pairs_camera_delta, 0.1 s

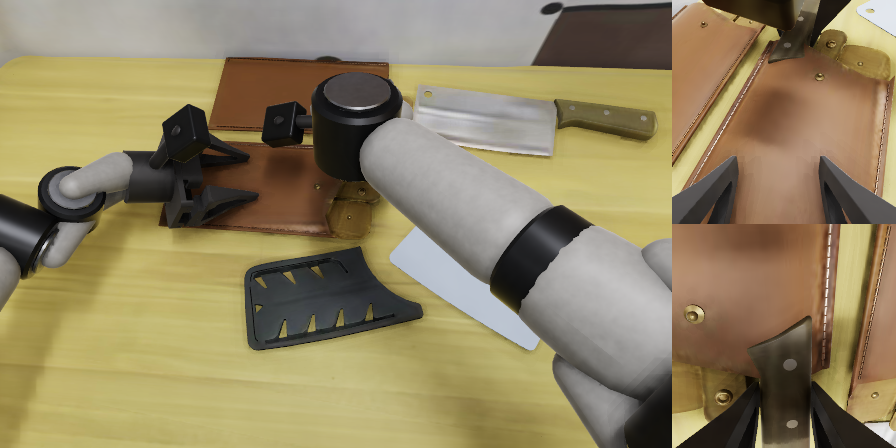R 36 -75 605, 6 25 97, 11 -96 25, 31. L -112 -57 597, 84 -5 54, 26 91 -32, 51. Camera 552, -3 -38 -92

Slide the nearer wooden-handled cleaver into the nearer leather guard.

R: position x=-5 y=+3 z=+1 rotation rx=+0.0 ry=-0.9 rz=-0.6 grip=-31 | L: position x=-3 y=+24 z=+15 rotation rx=-3.3 ry=-1.1 rz=+1.0 grip=+1
